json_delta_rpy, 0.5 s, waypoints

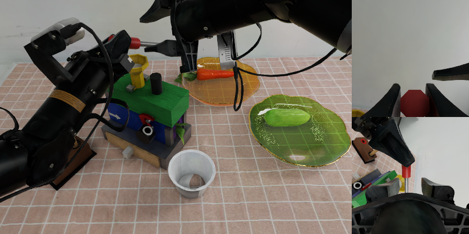R 413 64 324, 45 76 -46, 62 11 78, 42. L 394 117 323, 90 -39 18, -43 -78 45, 19. Camera 13 19 529, 70 1 -71, -1 -100 -3

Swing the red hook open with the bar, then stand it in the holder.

{"right": {"position": {"x": -6.8, "y": -14.6, "z": 2.0}, "rotation": {"roll": -1.1, "pitch": 0.6, "yaw": 0.2}}, "left": {"rotation": {"roll": -0.4, "pitch": 0.2, "yaw": 0.2}, "grip": 0.00}}
